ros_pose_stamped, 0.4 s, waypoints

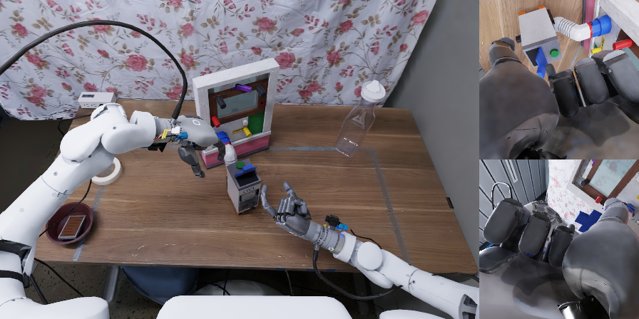R 442 -100 228, 92 25 30, 34 -88 -34, 57, tips -46 -134 235, -42 -204 237, -13 -144 135, 8 -147 132, 29 -154 129. L 463 93 295, 0 0 -100, 81 -59 0, 58, tips -66 133 226, -66 202 227, -25 147 126, -5 153 128, 13 161 121. Camera -9 17 968, 59 -1 -81, 1 -100 2
right_pose: {position: {x: 0.4420, y: -0.1002, z: 0.2284}, orientation: {x: -0.593, y: 0.029, z: -0.766, w: 0.247}}
right_gripper: {position: 0.0574}
right_thumb: {thumb_x: -0.0463, thumb_y: -0.1342, thumb_z: 0.2350}
right_index: {index_x: -0.0423, index_y: -0.2036, index_z: 0.2365}
right_middle: {middle_x: -0.0127, middle_y: -0.1435, middle_z: 0.1346}
right_ring: {ring_x: 0.0078, ring_y: -0.1470, ring_z: 0.1317}
right_little: {little_x: 0.0286, little_y: -0.1537, little_z: 0.1289}
left_pose: {position: {x: 0.4628, y: 0.0926, z: 0.2951}, orientation: {x: 0.892, y: 0.452, z: -0.001, w: 0.001}}
left_gripper: {position: 0.0576}
left_thumb: {thumb_x: -0.0658, thumb_y: 0.1325, thumb_z: 0.2262}
left_index: {index_x: -0.0665, index_y: 0.2019, index_z: 0.2266}
left_middle: {middle_x: -0.0249, middle_y: 0.1473, middle_z: 0.1260}
left_ring: {ring_x: -0.0051, ring_y: 0.1535, ring_z: 0.1281}
left_little: {little_x: 0.0128, little_y: 0.1608, little_z: 0.1205}

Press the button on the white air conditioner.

finished: true
